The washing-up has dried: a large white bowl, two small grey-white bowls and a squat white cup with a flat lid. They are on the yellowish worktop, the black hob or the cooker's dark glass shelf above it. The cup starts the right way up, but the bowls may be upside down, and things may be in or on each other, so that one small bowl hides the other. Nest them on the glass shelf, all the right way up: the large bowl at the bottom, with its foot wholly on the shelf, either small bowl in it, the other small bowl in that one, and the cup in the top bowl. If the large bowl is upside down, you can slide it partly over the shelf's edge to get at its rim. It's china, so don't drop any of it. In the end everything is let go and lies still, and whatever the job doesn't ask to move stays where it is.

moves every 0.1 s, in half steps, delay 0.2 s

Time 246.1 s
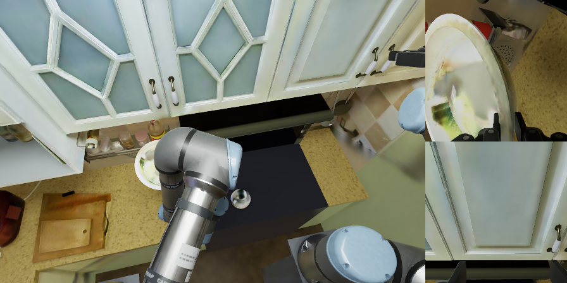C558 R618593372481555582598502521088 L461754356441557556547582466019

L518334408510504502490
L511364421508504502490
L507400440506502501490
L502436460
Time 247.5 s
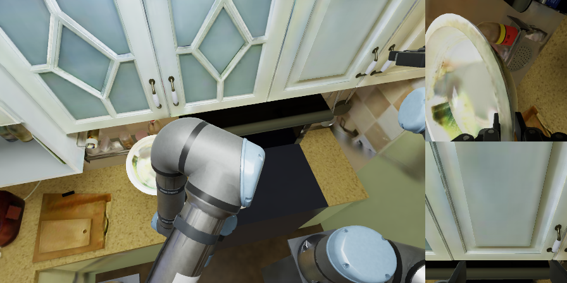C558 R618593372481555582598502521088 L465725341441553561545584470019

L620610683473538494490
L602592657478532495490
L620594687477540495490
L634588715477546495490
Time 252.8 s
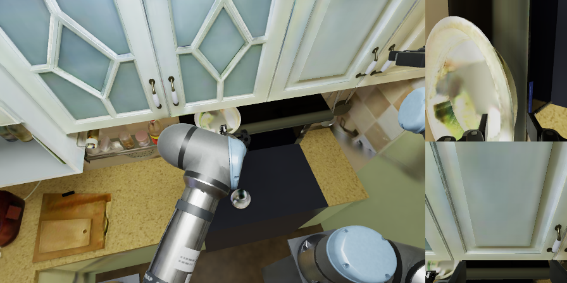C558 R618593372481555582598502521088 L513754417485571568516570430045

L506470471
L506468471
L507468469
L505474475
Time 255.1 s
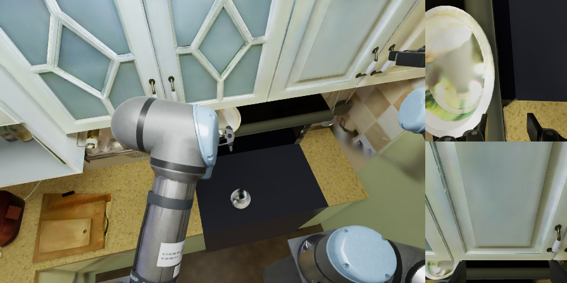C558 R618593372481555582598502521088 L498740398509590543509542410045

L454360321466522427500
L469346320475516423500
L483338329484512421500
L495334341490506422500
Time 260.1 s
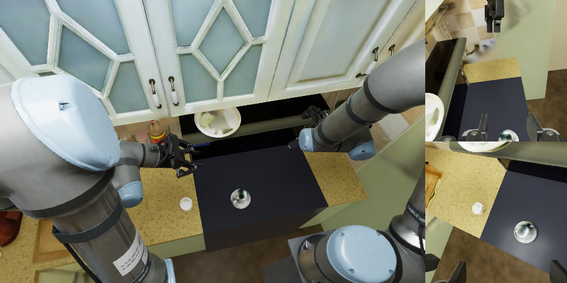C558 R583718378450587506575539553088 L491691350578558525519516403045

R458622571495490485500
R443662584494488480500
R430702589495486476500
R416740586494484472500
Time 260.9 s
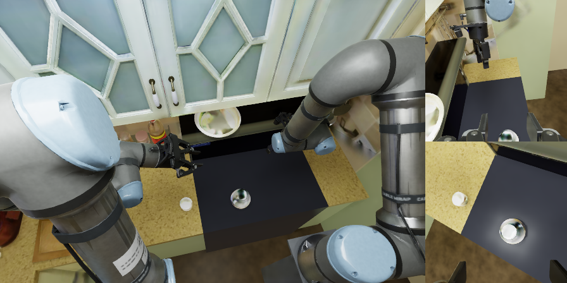C558 R571754394463593498575531559088 L491691350578558525519516403045

R425732515499486475500
R423756496500486473500
R439708491501488478500
R438736475503488476500
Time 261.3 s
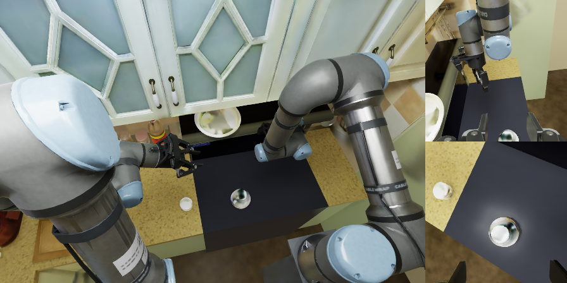C558 R562781397473596496574524563088 L491691350578558525519516403045

R442750455503486474500
R455700460504490480500
R461716443505488478500
R470720428507488479500
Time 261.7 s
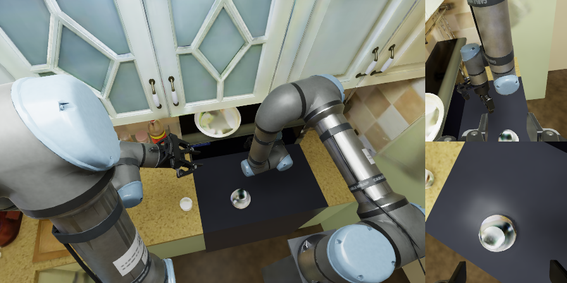C558 R554809394483598495573516567088 L491691350578558525519516403045

R478726413507486477500
R487720407509486477500
R497696409508488479500
R503660419508490483500
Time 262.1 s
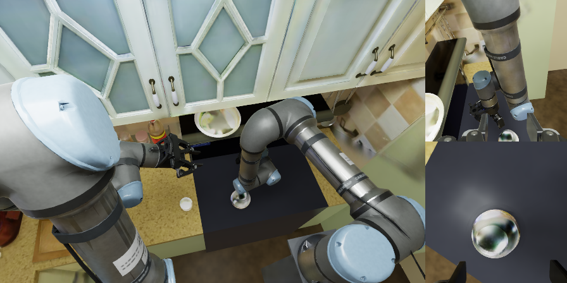C558 R551835385492600497570508571088 L491691350578558525519516403045

R507616438505494487500
R506574460504496493500
R505542478
R502520490
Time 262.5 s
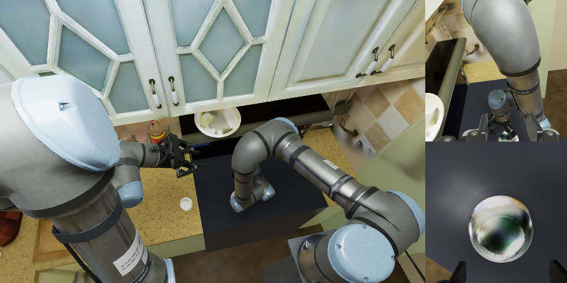C558 R551854376499600499567501574088 L491691350578558525519516403045

R501510496
hold
hold
hold
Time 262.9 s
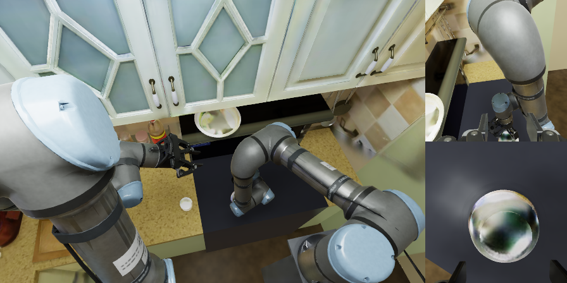C558 R551856375500600500567500574088 L491691350578558525519516403045

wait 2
R497504505
R494510507
R490520510
R487530514
R487534514
R487538514
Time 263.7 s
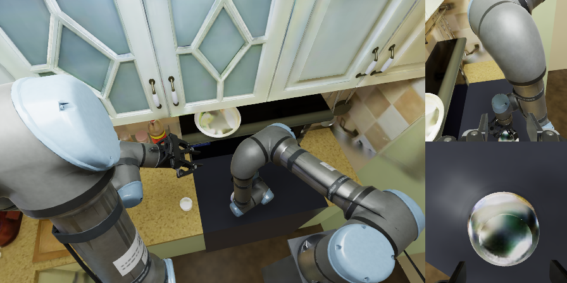C558 R550858376500600500567500574088 L491691350578558525519516403045

R487542512
R490540510
R492540507
R495540505
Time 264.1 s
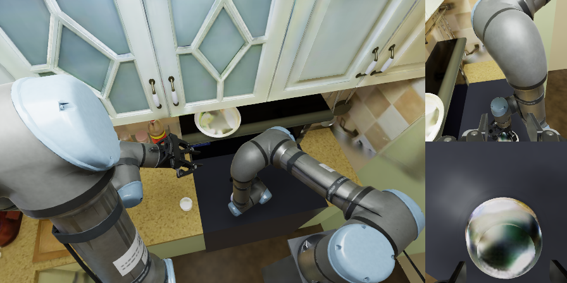C558 R549862377500600500567500574088 L491691350578558525519516403045

R498534502
R500530502
R500524500
R500518500
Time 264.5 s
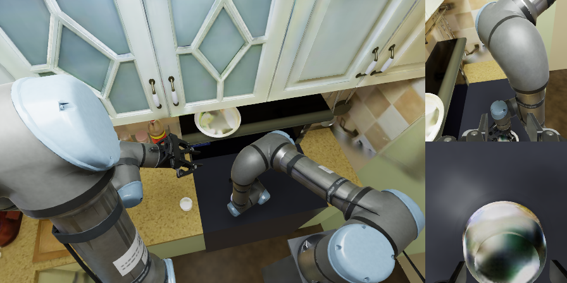C558 R548867378500600500567500574088 L491691350578558525519516403045

R500512498
R500506498
hold
hold
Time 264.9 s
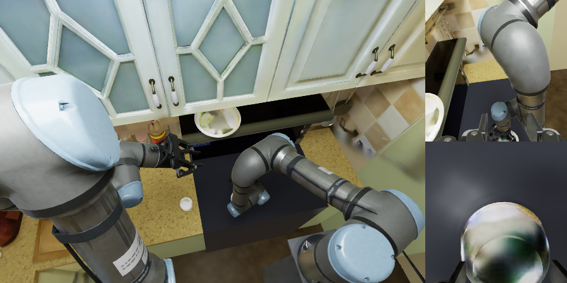C558 R548869378500600500567500574088 L491691350578558525519516403045

hold
hold
R500500500498500500460
R500500500498500502460
R500500500500500502460
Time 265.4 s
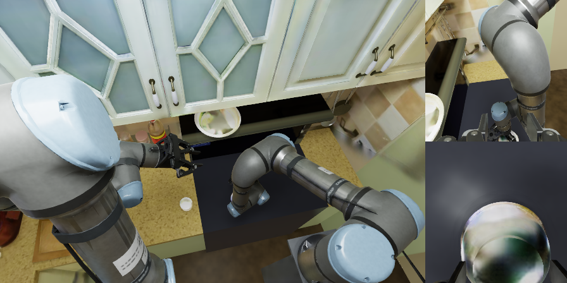C558 R548869378500600500567500574088 L491691350578558525519516403045

hold
R500500502500500500460
R500500502500500500460
R500500502500500500460
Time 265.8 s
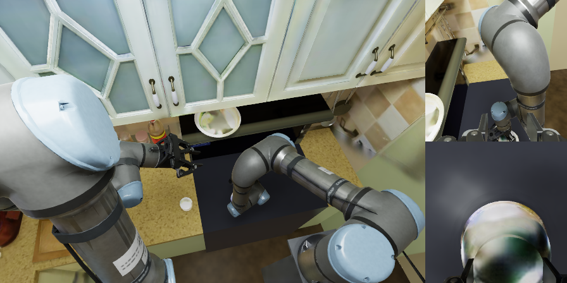C558 R548869378500600500567501574072 L491691350578558525519516403045

R500500502500500500460
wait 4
R500488500
R502476500
R500474500
R499464504
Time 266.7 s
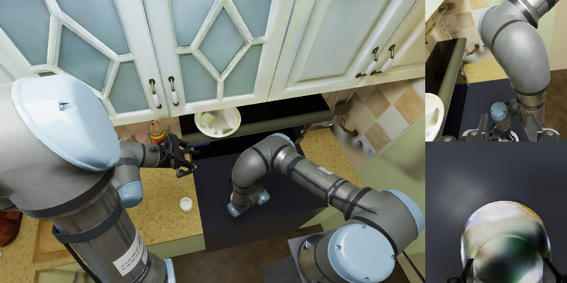C558 R548869378500600499567501574072 L491691350578558525519516403045

R497460503
R497454503
R497450503
R497456503
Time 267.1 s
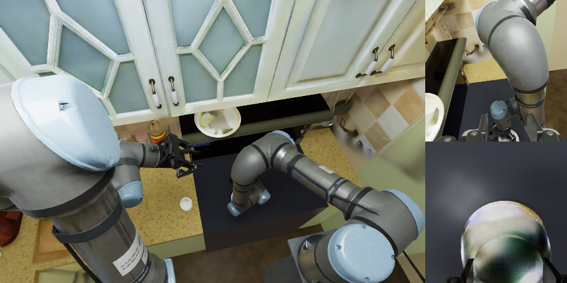C558 R548865378500600499567501574072 L491691350578558525519516403045

R497456503
R497454503
R497452503
R497448503
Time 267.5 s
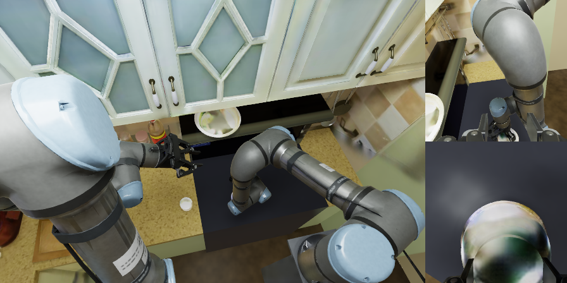C558 R548860378500600499567501574072 L491691350578558525519516403045

R497456503
R497454503
R497454503
R497462503
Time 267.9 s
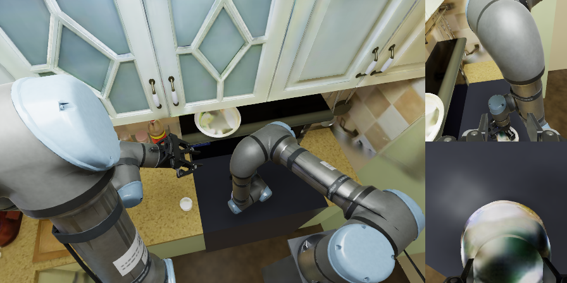C558 R548854378500600499567501574072 L491691350578558525519516403045

R497472503
R498482502
R498488502
R498492502
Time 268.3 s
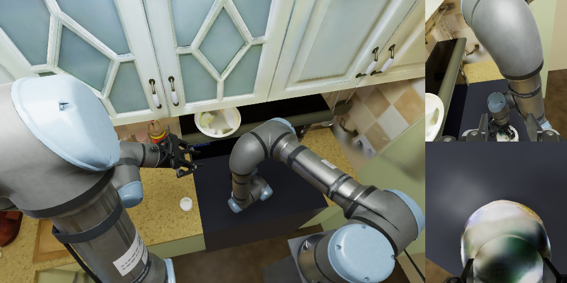C558 R548851378500600499567501574072 L491691350578558525519516403045

R497494503
R497496503
R497496503
R497496503
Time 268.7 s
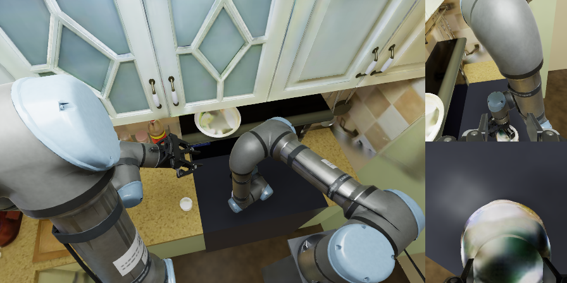C558 R548850378500600499567501574072 L491691350578558525519516403045

R497496503
R497496503
hold
hold
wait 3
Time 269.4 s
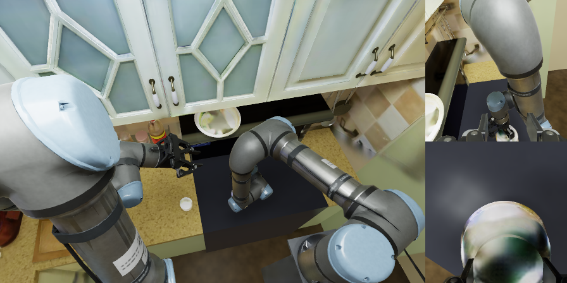C558 R548849378499600500567501574072 L491691350578558525519516403045

hold
R496494501500502502490
R479472510500510510490
R455436521501524525490
R425388535499538541490
R400334548498554557490
R382276557495564571490
R405310545496552558490
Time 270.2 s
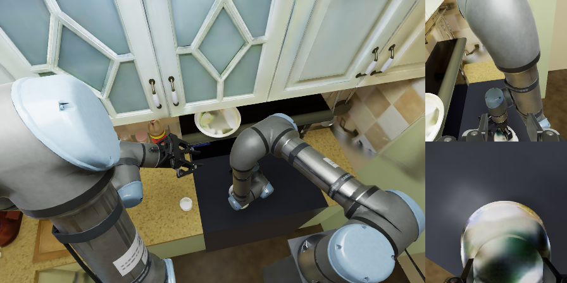C558 R542841381488599500574509566072 L491691350578558525519516403045

R400266546492556568490
R401220540486558577490
R422268530487546563490
R424216523482546574490
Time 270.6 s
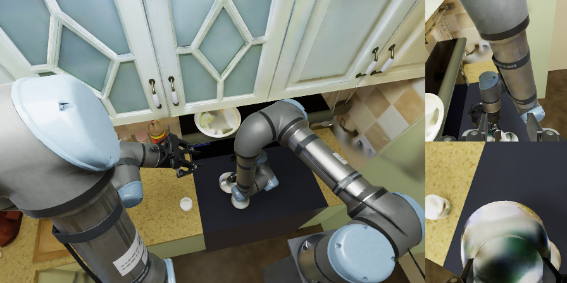C558 R529815387462592504583532547072 L491691350578558525519516403045

R448286512486532554490
R451232502482534566490
R466294497485524550490
R469234483479526561490
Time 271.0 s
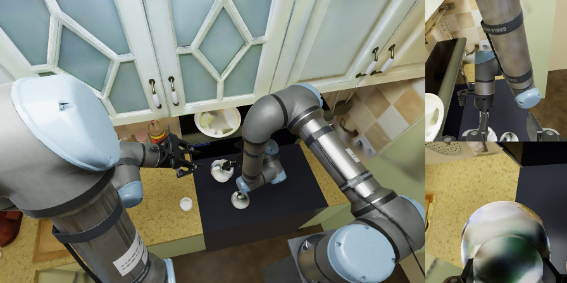C558 R520785390439579508577557529072 L491691350578558525519516403045

R479294483484518546490
R485240464480518557490
R494204441475516562490
R499256449479512553490
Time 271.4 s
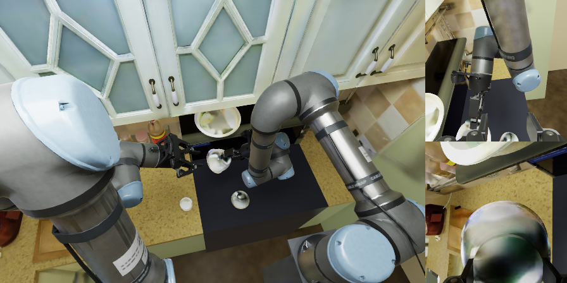C558 R516757388424564509564574518072 L491691350578558525519516403045

R507238428476508554490
R516244415477502552490
R515300430481500541490
R521308423484498537490
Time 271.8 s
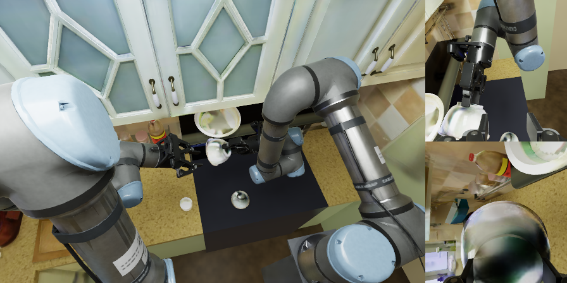C558 R516725381411545508546589507072 L491691350578558525519516403045

R522336427485496532490
R520368437488496526490
R514408454492498517490
R510444471494498511490
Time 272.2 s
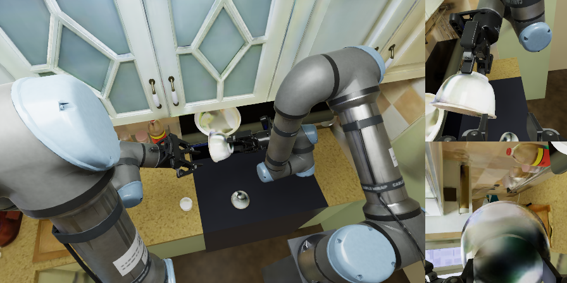C558 R518702372405531505531595501072 L491691350578558525519516403045

R505472485497500505490
R504486493
R503494497
hold
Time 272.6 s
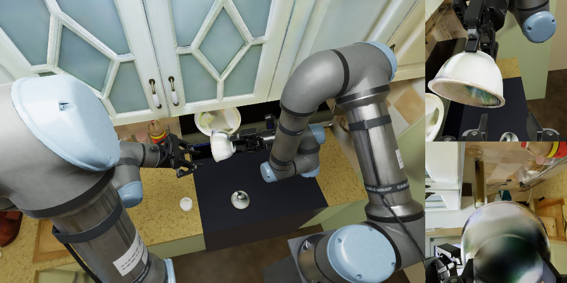C558 R519696369404527503527596499072 L491691350578558525519516403045

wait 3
L506506501
L511510504
L519518506500500500487
L527522510500500500487
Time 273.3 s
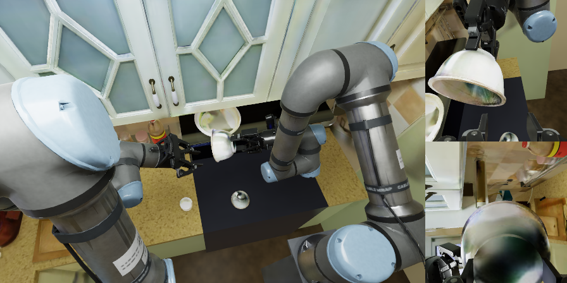C558 R520695369404527504527596499072 L491691349578558525519516403045

L532526513500500500487
L528524512
L530524513500500502492
L530526513
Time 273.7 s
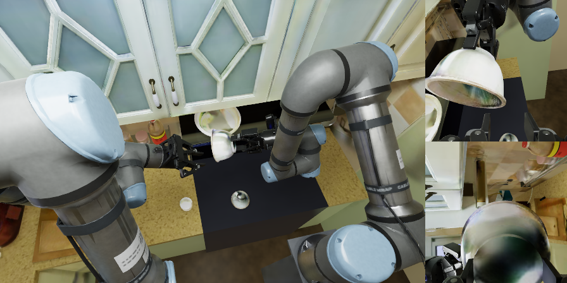C558 R520695369404527504527596499072 L494694351578558525519516403032

L532528513
L532528513
L530526513
L528524512
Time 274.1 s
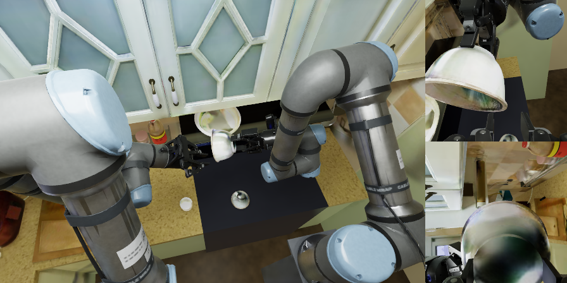C558 R520695369404527504527596499072 L498697352577559524519516403032

L527520510502500502500
L525520509
L523518509
L521516508
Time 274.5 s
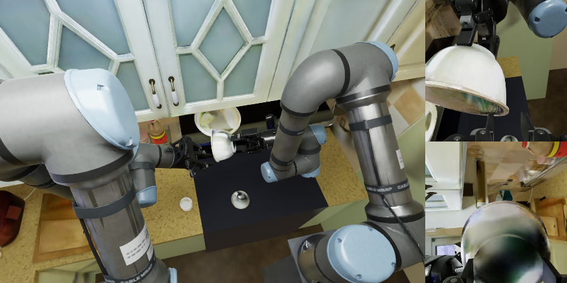C558 R520695369404527504527596499072 L501700353577559525519516403032

L519514508
L517514508
L513510505
L513510505
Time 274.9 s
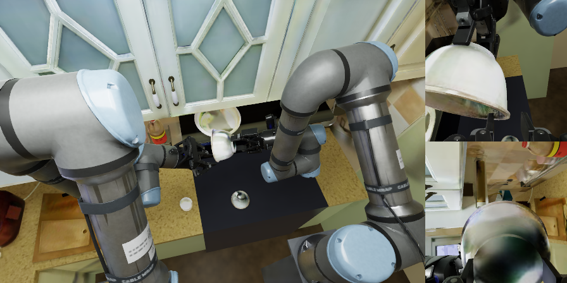C558 R520695369404527504527596499072 L503702354577559525519516403032

L511508504
L511508504
L511508504
L509506504
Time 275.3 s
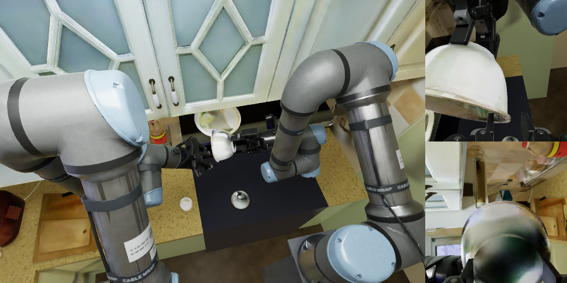C558 R520695369404527504527596499072 L505703354577559525519516403032

L509506504
L507506504
L507506504
L507506504
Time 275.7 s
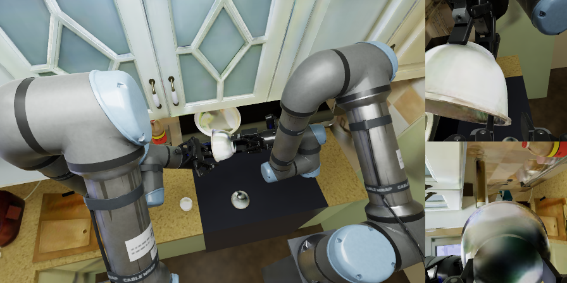C558 R520695369404527504527596499072 L506704355577559525519516403032

L507504504
L507504504
L505504503
L505504503
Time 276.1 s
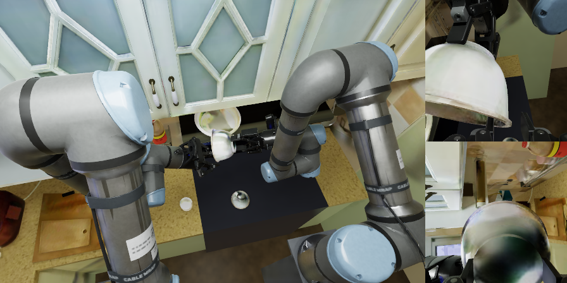C558 R520695369404527504527596499072 L507705355577559525519516403032

L505504503
L505504503
L505504503
L505504503
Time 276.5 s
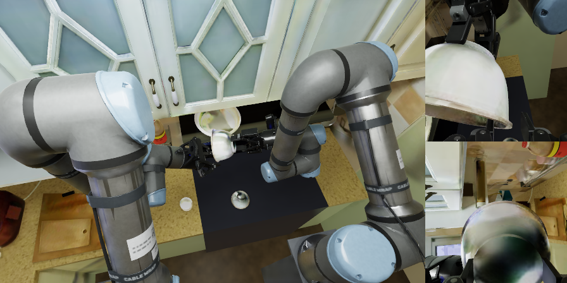C558 R520695369404527504527596499072 L507705355577559525519516403032

L505504503
L503502503
L502500502500502500468
L502500500500502500468
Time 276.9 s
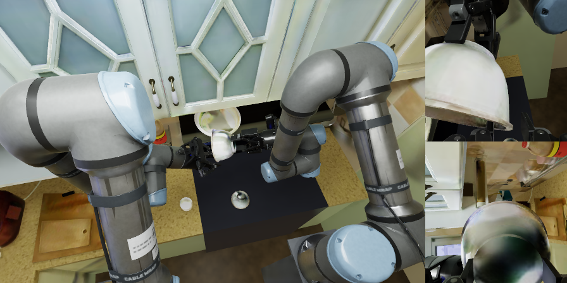C558 R520695369404527504527596499072 L508706356577559525519516403032

L502500500500502500468
hold
L502498502502500500476
L502498502502500500489
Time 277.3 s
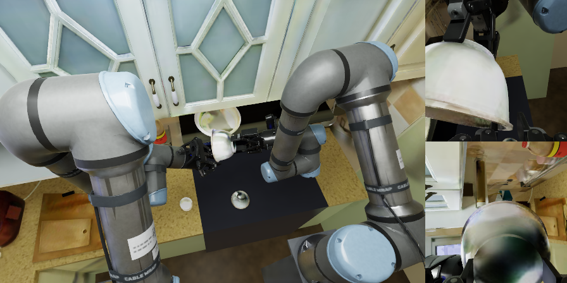C558 R520695369404527504527596499072 L508706356577559524518516403011

L502498502502500500489
L500498502502500500489
L500498500
hold
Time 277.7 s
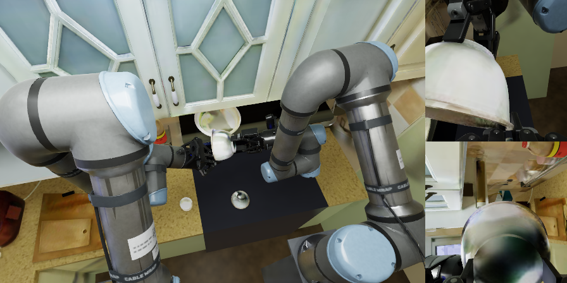C558 R520695369404527504527596499072 L508706356577560524518516403011

hold
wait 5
R500500500500500500515
R500500500500500500515
R500500500500500500515
